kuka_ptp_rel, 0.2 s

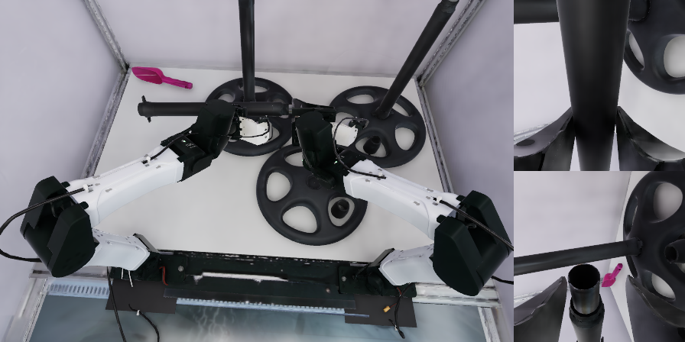R joints 42 84 53 6 42 100, 382 -74 225, 96 -3 -29, -30 -11 -95, 57. L joints -39 81 56 -2 -21 70, 382 121 222, 88 -23 -42, -44 -6 -90, 37. Camera -107 9 825, 46 2 -89, 6 -100 0

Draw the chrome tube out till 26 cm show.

R: PTP_REL {A1 -0.10, A2 -0.08, A3 0.03, A4 -0.31, A5 -0.21, A6 0.19}
R: GRIP(57.0)
L: GRIP(0.0)
